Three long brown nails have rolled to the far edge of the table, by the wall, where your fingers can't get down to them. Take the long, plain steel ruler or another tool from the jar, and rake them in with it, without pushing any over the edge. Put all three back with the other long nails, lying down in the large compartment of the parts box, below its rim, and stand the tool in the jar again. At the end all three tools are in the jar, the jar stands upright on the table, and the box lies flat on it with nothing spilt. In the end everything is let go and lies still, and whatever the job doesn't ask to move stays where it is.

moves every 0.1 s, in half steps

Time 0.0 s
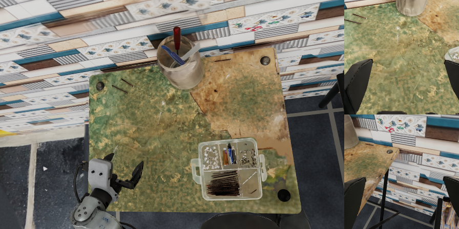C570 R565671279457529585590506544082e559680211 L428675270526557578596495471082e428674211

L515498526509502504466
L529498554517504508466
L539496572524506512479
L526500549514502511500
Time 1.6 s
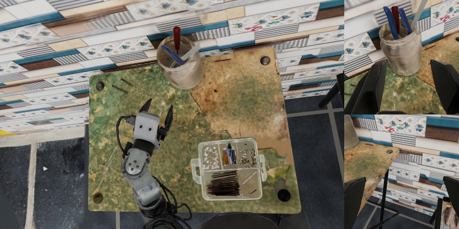C570 R565671280457529585590506544082e559680211 L454667303526529592592523467049e444681235

L544478530508498508500
L550472534510496508500
L565460541512496511500
L545474529508498508500
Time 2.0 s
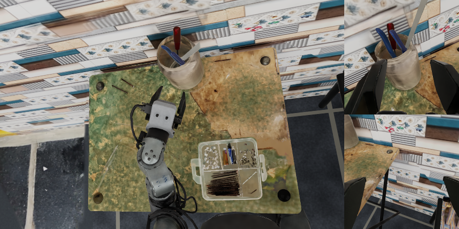C570 R565671280457529585590506544082e559680211 L462662309523525594591528470049e449679242

L545474529506496510500
L550470532508494510500
L560464536510494510500
L545474527506494508500
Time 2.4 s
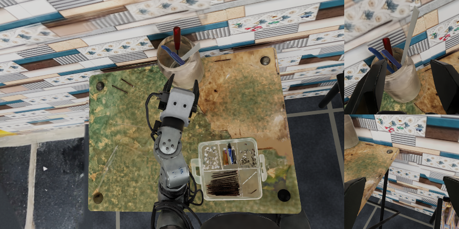C570 R565671280457529585590506544082e559680211 L470658315519523595590534474049e454676247

L533478528506494508500
L526482528506494508500
L524484528509496506500
L523480526509498506500
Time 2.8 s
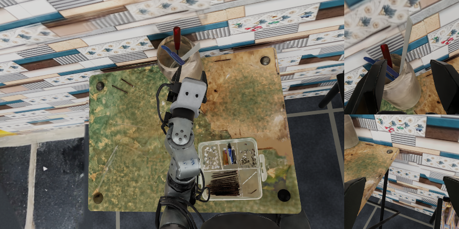C570 R565671280457529585590506544082e559680211 L474658319515522596590537477049e459675250

L518478520509498504500
L516478518509498504500
L515480514509500504500
L516478512509500504500
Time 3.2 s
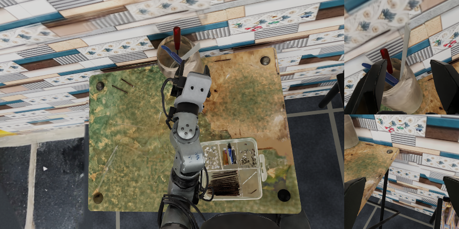C570 R565671280457529585590506544082e559680211 L476658322513521597590539479049e461674251

L516476512507500504500
L516476512508500502500
L512478509508500502500
L511480505508502502500
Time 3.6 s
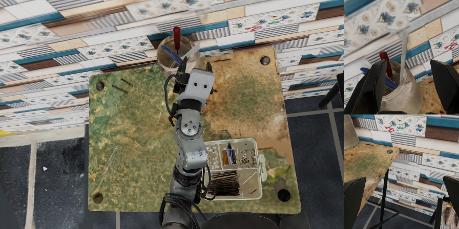C570 R565671280457529585590506544082e559680211 L477657324513520597589540480049e462674251

L508480502508500502500
L508480502506502501500
L508480502
L508482500
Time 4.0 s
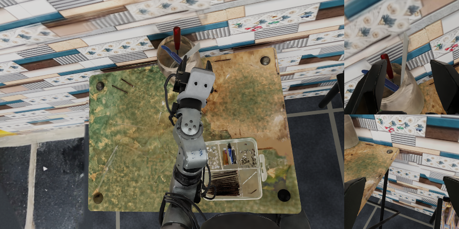C570 R565671280457529585590506544082e559680211 L477656324513519597589541480049e462673252

L506486499
L504492499
L502492500
L502496500
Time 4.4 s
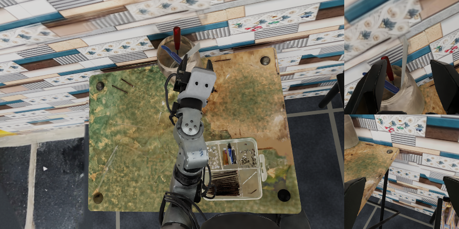C570 R565671280457529585590506544082e559680211 L478655324513518597589541480049e462673252

hold
hold
hold
hold
L499504524500498500479
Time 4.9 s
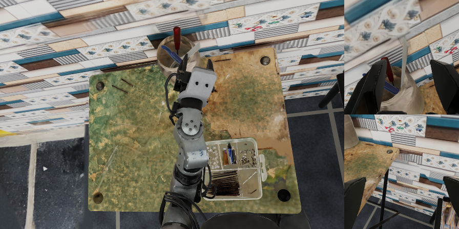C570 R565671280457529585590506544082e559680211 L478655324513518598589541480045e463673252

L495508548502498500479
L497512559500498500488
L502512556
L504508536
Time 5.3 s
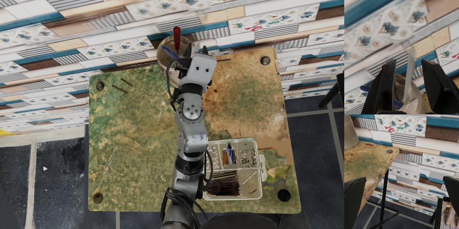C570 R565671280457529585590506544082e559680211 L478656333512517598589543482029e464670254

L501506521
L501502506500502498472
L502498502500502498472
L502498500500502498485
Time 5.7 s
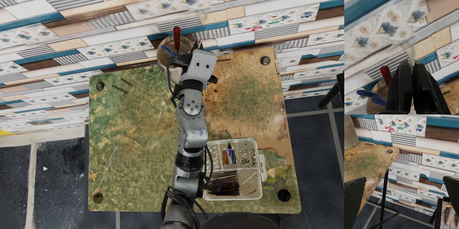C570 R565671280457529585590506544082e559680211 L478657335512517598589542481002e464670255

hold
hold
hold
L503486497
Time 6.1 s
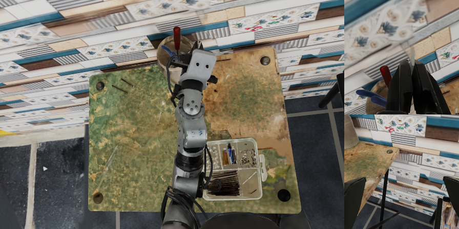C570 R565671280457529585590506544082e559680211 L478657335513517598589542481002e464669255

L508474492
L523438479
L536410469499502504499
L545404463495512511499
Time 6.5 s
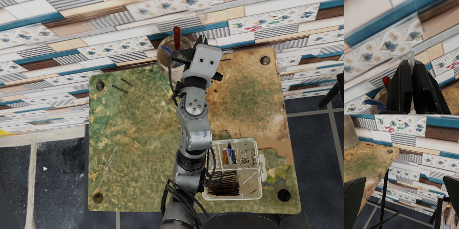C570 R565671280457529585590506544082e559680211 L483644332516516597588542479002e466662259

L550416462489520520499
L549436466484526525499
L557450466482530527499
L559466466480530526499
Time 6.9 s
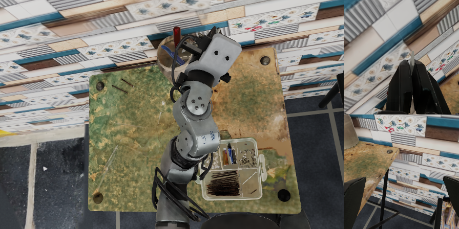C570 R565671280457529585590506544082e559680211 L493628325529524593576553463002e465645263

L563466465480530526499
L568462462480528526499
L566456460480526526499
L543476475484516517499
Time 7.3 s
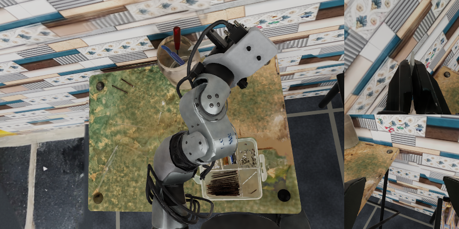C570 R565671280457529585590506544082e559680211 L504618317540536584559560446002e467630262

L516502493488506508499
L499514506494500501499
L497504503
L497504503
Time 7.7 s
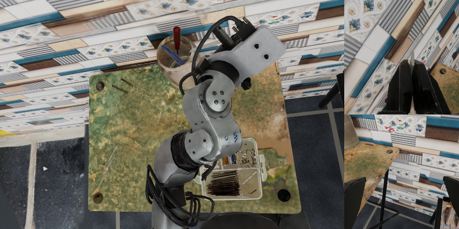C570 R565671280457529585590506544082e559680211 L506619317541540582557559443002e468627261

L498502502
hold
hold
hold
L512490494497514497499
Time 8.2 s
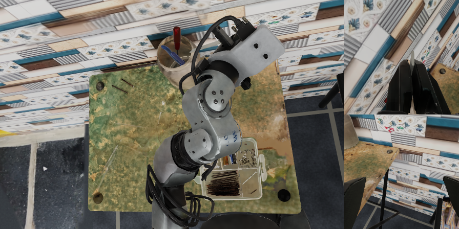C570 R565671280457529585590506544082e559680211 L506619317542541581557558442002e467627261

L525480487493530494499
L522498486490542492499
L508520492488544489499
L493550494492542490499
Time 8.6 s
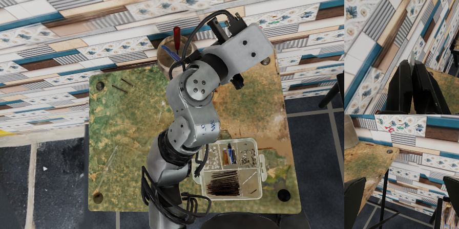C570 R565671280457529585590506544082e559680211 L506622316559544568546550427002e463630262

L492560492498542491499
L496546489503536495499
L495542487509534496499
L489548487511534496499
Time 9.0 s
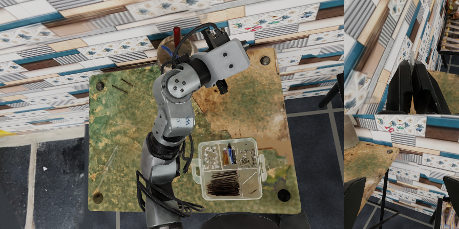C570 R565671280457529585590506544082e559680211 L503634316572542555533548419002e456641262

L484552488511532496499
L485546484515534495499
L483546484517534496499
L487532487515528497499
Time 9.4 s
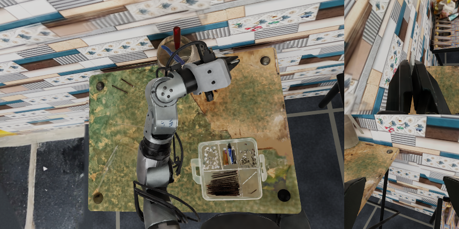C570 R565671280457529585590506544082e559680211 L499646315581539544520552417002e449652260

L486524489513526497499
L484524490511522496499
L479526491509520496499
L487512493507516495499
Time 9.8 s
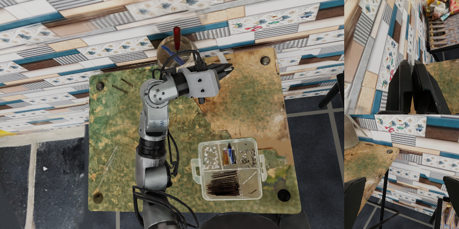C570 R565671280457529585590506544082e559680211 L495652314586537536511556418002e447656258

L489508493507514495499
L489508493505512497499
L489508493505512497499
L491504494503510497499
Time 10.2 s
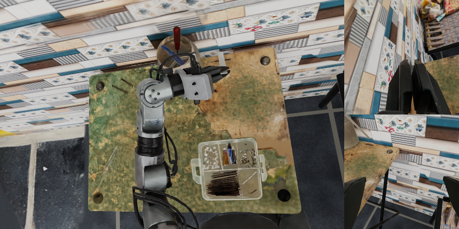C570 R565671280457529585590506544082e559680211 L493655313588536531506557418002e447657257

L491504494503510497499
L493502494503508497499
L493502494503508497499
L493502494503508497499
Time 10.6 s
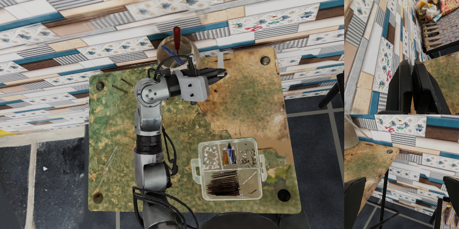C570 R565671280457529585590506544082e559680211 L491657313589535528503558418002e447657257

L495500495503506497499
L499494496503504497499e490492498
L503490497e490492498
L505492497
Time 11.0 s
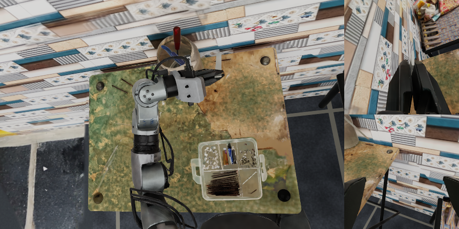C570 R565671280457529585590506544082e559680211 L490658313590535527502558418002e446656257

L509490496501504496499
L505490497
L502490498
L502496498
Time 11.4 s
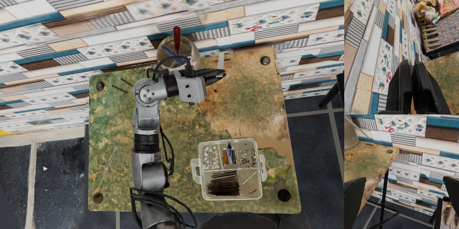C570 R565671280457529585590506544082e559680211 L491657313590534526502558419002e446656257

hold
hold
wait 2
L499520494
L498540489
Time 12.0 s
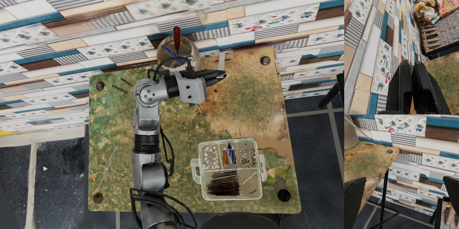C570 R565671280457529585590506544082e559680211 L491659312590534526502558418002e445657257

L499546487
L501536488
L502526484
L500520480
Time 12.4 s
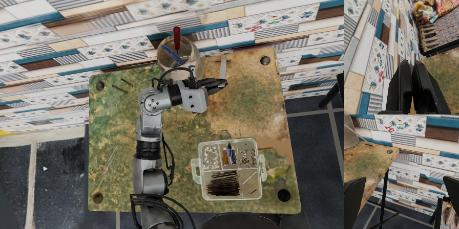C570 R565671280457529585590506544082e559680211 L491665309591533526502559420002e444662253

L501514476
L500510473
L504504466496494499499
L507504461494492499499
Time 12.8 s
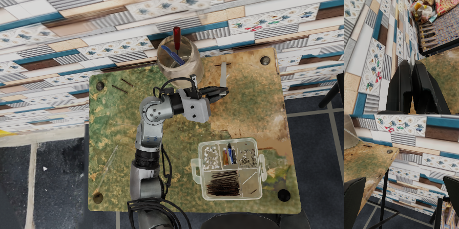C570 R565671280457529585590506544082e559680211 L492665304590533528502560420002e440665249

L513502450492490500499
L519500443492488500499
L522500437492486500499
L522502437492486498499
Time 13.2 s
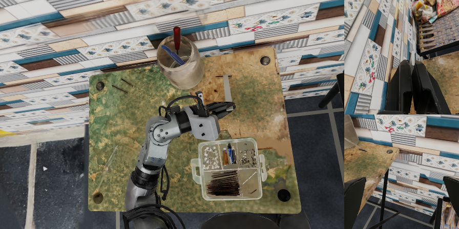C570 R565671280457529585590506544082e559680211 L496665294588533533508558419002e436669243

L522502439490486498499
L522502439490486500499
L523504442490486500499
L521508443492486500499
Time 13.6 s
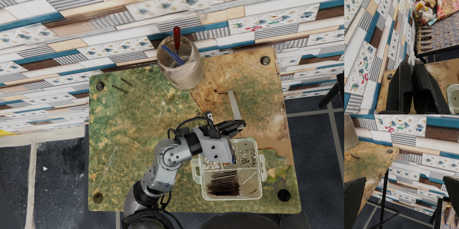C570 R565671280457529585590506544082e559680211 L501663284586533538514556418002e435670240

L523508444492484500499
L525510444490484500499
L527512445489484502499
L524512446489484502499
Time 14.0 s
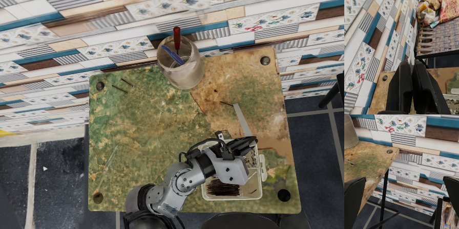C570 R565671280457529585590506544082e559680211 L505662275583534545521556420002e435667243

L519518453487488503499
L525518450481494494499
L514506485483496492499
L496498516489496495499
